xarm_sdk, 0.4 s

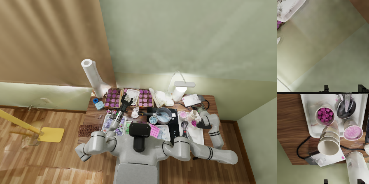R 378 -460 279, 64 -15 -75, 14 99 -8, 64. L 410 110 315, 93 -35 14, 17 71 68, 65. Camera -171 5 1347, 53 2 -85, 6 -100 1
right.set_servo_cartesian([378.1, -460.3, 278.9, -173.9, 40.7, 176.1])
right.set_gripper_position(834)
left.set_servo_cartesian([410.4, 109.6, 315.3, 78.6, 46.0, 61.3])
left.set_gripper_position(837)

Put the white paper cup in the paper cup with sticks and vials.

finish()
